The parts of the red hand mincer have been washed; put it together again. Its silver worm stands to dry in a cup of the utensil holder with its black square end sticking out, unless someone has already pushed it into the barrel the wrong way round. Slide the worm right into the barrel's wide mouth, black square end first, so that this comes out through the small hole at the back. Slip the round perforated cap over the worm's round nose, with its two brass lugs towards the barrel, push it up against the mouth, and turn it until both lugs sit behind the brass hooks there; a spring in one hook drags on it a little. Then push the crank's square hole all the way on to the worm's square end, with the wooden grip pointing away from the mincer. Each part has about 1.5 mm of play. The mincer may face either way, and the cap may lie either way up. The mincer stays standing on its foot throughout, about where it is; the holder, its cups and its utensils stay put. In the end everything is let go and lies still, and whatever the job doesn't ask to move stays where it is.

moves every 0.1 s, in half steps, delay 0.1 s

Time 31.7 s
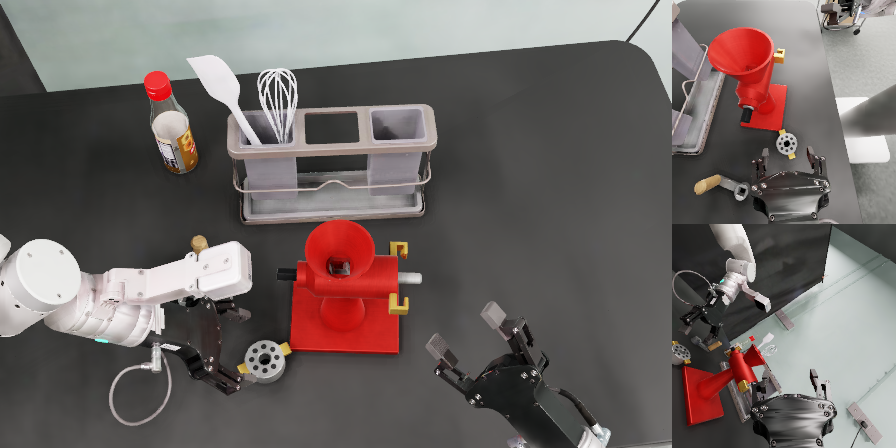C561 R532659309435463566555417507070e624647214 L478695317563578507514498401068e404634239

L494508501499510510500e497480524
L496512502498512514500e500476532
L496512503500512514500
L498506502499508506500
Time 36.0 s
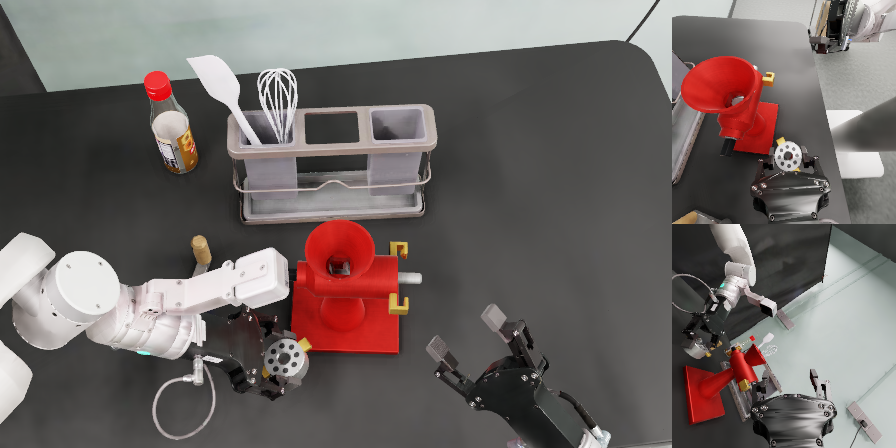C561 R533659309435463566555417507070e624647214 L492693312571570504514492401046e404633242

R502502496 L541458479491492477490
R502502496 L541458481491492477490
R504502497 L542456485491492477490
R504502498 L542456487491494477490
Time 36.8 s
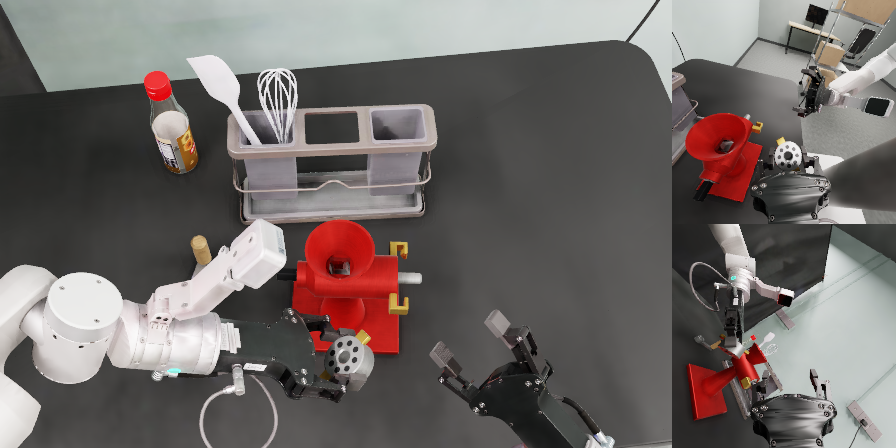C561 R533660308435464566555417508070e625647213 L509675307590543506519473406046e406638237

R498494504 L543452507489496477490
R498494504 L541452513491496475490
R498494504 L538454519489496477490
R497496506 L532458520488496478490
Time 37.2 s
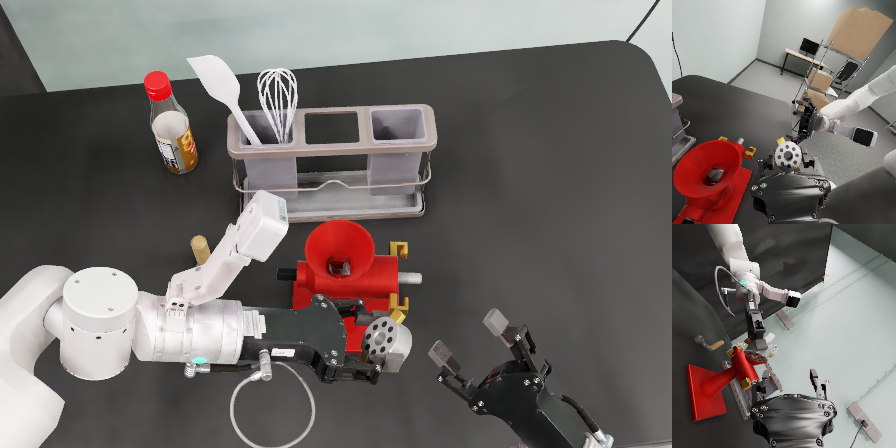C561 R533660308434464566554416508070e625647214 L517665309596528506516463409046e410642238

R498496504 L522470517494498485490
R498496504 L516478516495498487490
R498498504 L514478516493498487490
R498496504 L512478516495498487490
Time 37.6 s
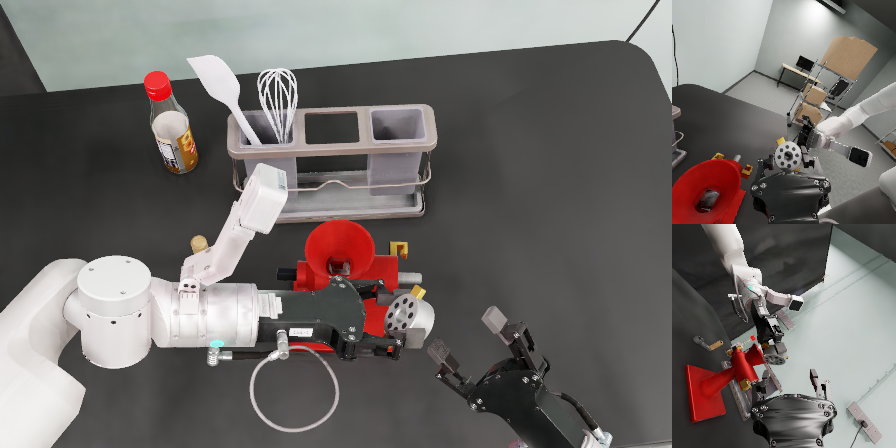C561 R533660308434463566554416508070e624647214 L521659312598517507514456411046e414645240

L510482513495500489490
L509486509497500494490
L507488509497500494490
L505488511497500492490
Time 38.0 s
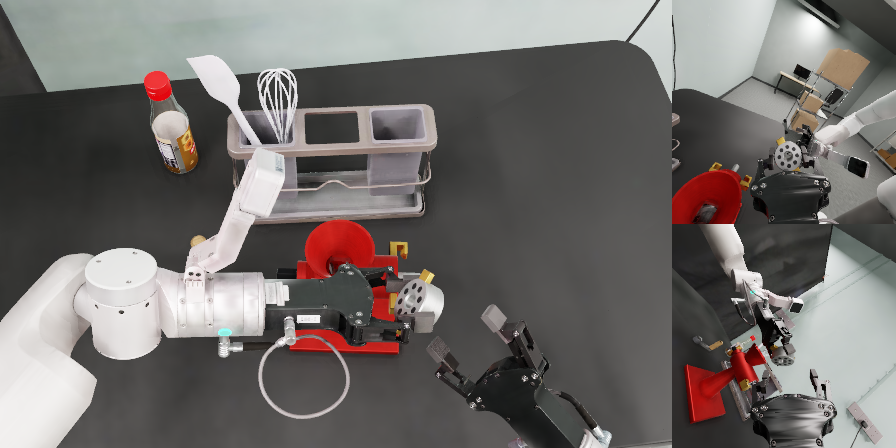C561 R533660309434463566554416508070e624647214 L523656314599512506511453412046e416646241

L505488511497500492490
L507488511497498492490
L505490509497500494490
L503496504
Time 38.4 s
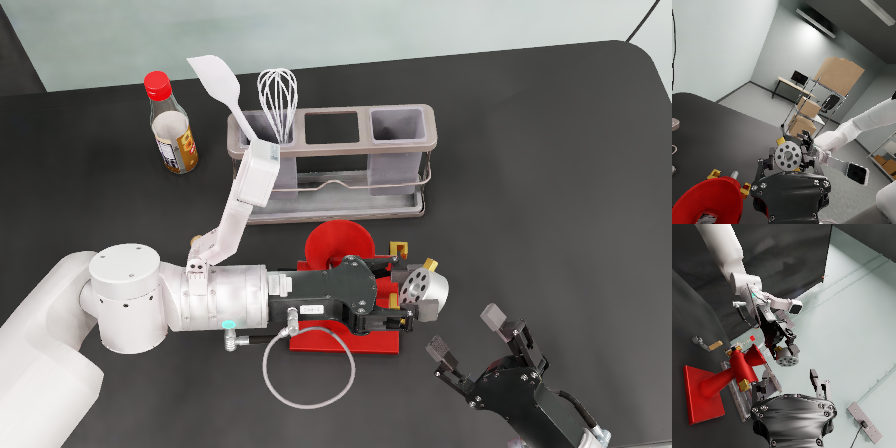C561 R533659309435463566554416508070e624647214 L524654316600506507509451413046e418647242

hold
hold
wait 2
R486492514
R475486523
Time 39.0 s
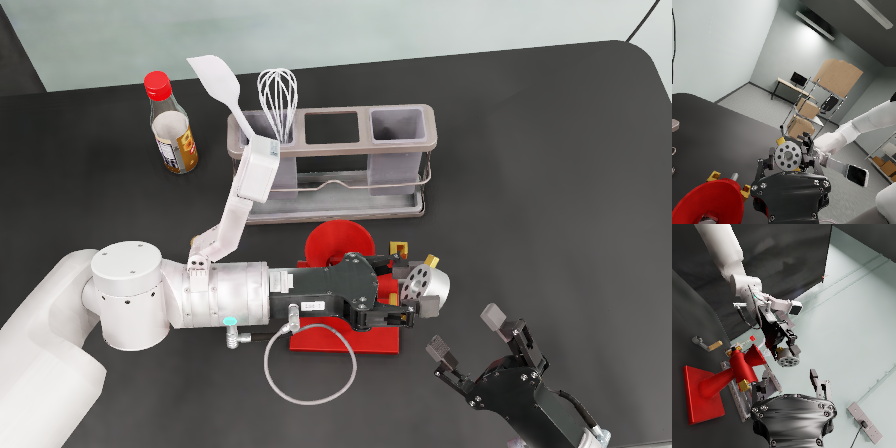C561 R532659309434464566554416508070e624648214 L524654316600506507508450414046e418648243

R480484520
R484488516
R486490516
R486490514
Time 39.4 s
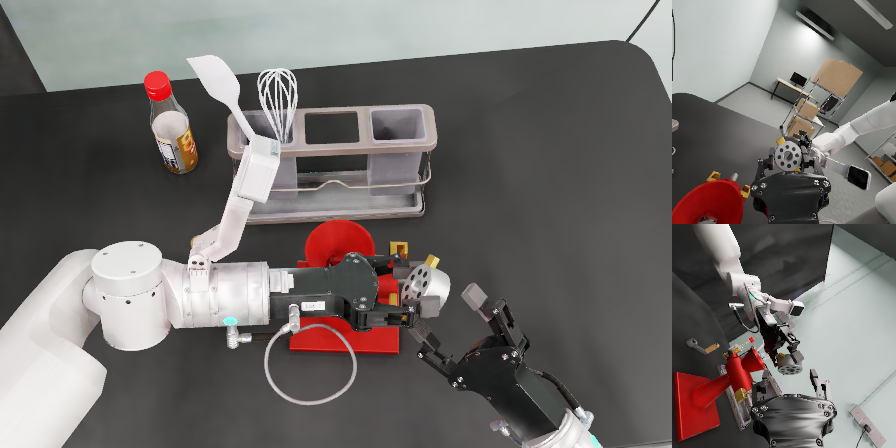C561 R528657313435464566554416508070e621650216 L525654316600506506508450414046e418648243

R489492511
R491494511
R495496507
R493496507
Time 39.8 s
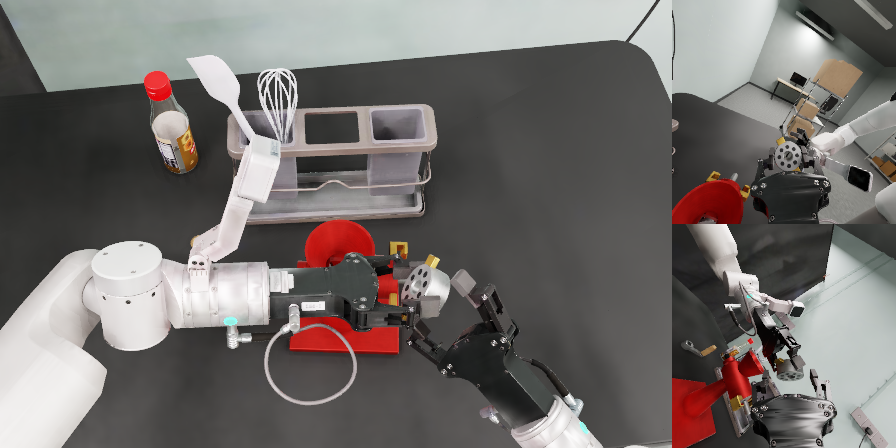C561 R526655316435463566555417508070e620652218 L525654316600506506508450414046e418648243

R491496507
R491494509
R495496505500500500460
R500498502500500500460
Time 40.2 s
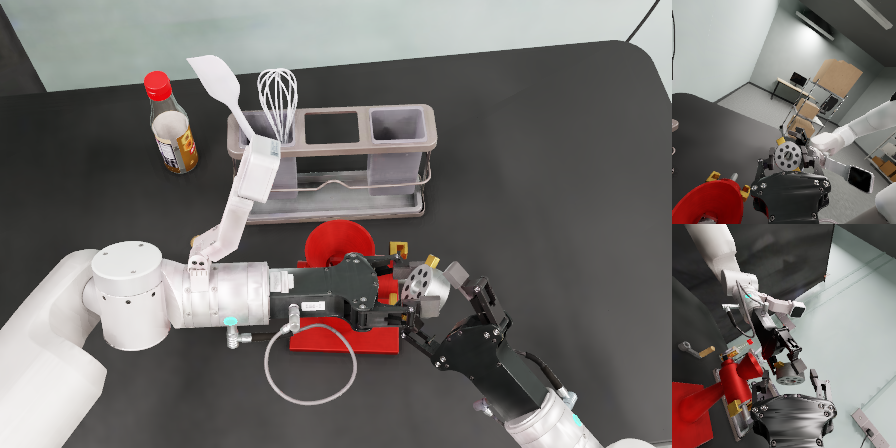C561 R524655317435463566554416508064e619653219 L525654316600506506508450414046e418648243

R500500500500500500460
R500502500500500500460
R500502500500500500460
R500502500500500500460
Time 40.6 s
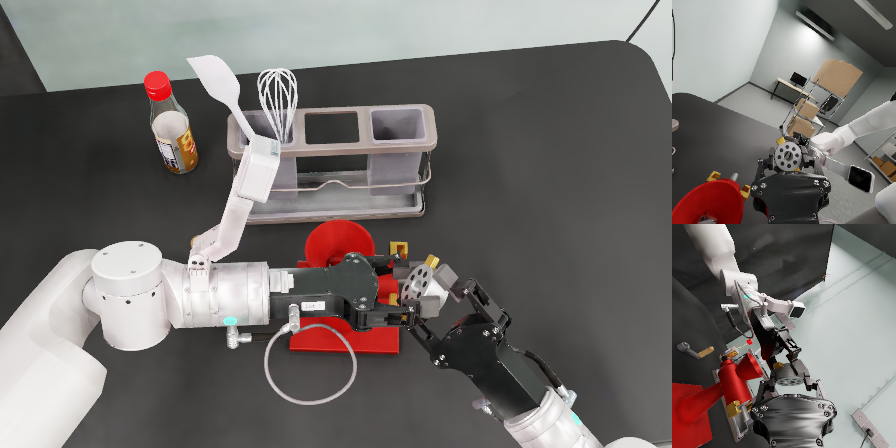C561 R524654317435463566555417508046e619653219 L525654316600506506508450414046e418648243

hold
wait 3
L500498500500500500517
L500498500500500500517
L500498500500500500514
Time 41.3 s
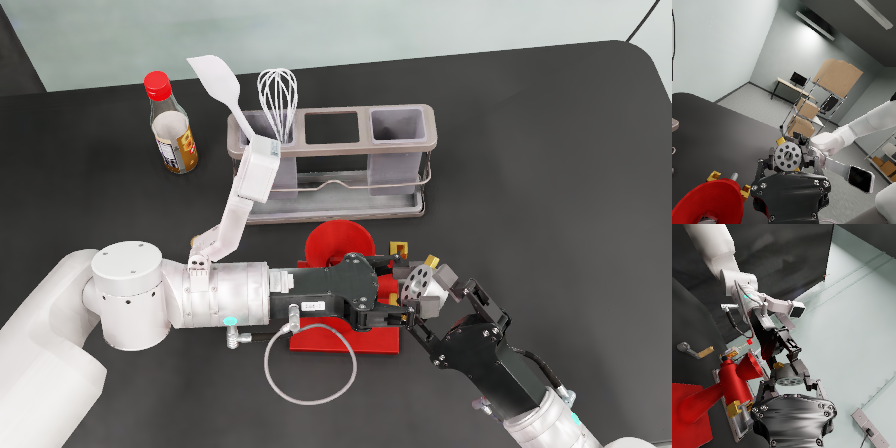C561 R524655317435463566555417508046e619653219 L525654316600506506508450414052e418648243

hold
hold
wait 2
R503514504501498490490 L475500505503492504500
R505530511502496480490 L453498508505486507500
